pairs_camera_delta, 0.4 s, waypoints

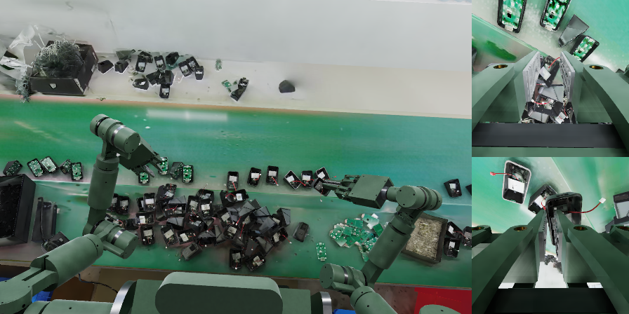R 318 94 1171, -53 -5 84, -61 72 -34, 8. L -274 47 1166, 18 37 91, 88 -48 2, 23. Camera 1183, 1 -47 -88

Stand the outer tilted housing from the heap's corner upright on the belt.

R: position x=+65 y=-76 z=+69 rotation rx=-11.9 ry=+2.9 rz=+19.0 grip=-8 | L: position x=+75 y=+76 z=-46 rotation rx=+0.7 ry=+6.7 rz=+6.7 grip=+1
